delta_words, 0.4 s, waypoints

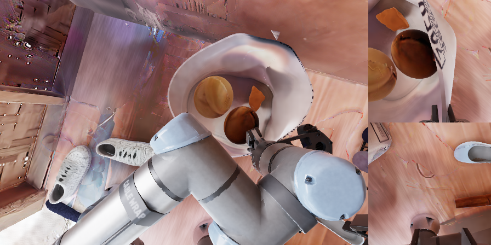R 294 462 -239, -22 94 -26, 75 -1 -66, 48. L 111 580 -96, -9 99 -4, 39 0 -92, 11. Camera 899, -12 99 -4, 99 12 0

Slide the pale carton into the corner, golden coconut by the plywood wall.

R right 0 tipaway 0 open 1 L left 49 down 2 near 16 cw 10 close 11
